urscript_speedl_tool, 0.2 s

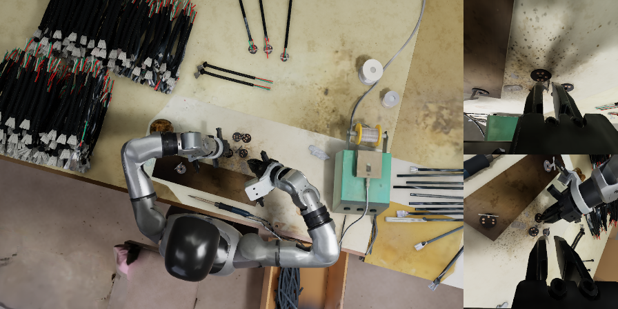R 47 1325 111, -58 75 32, -40 -61 69, 12. L -17 1432 165, 42 90 7, -17 1 99, 12. Camera 1452, 0 99 10, 100 0 0

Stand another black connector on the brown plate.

speedl(in_tool([0.000, 0.000, 0.000, 0.00, 0.00, 0.00]), a=5) # right
rq_move(216) # right
speedl(in_tool([-0.001, 0.002, 0.002, 0.04, -0.03, 0.01]), a=5) # left
rq_move(255) # left
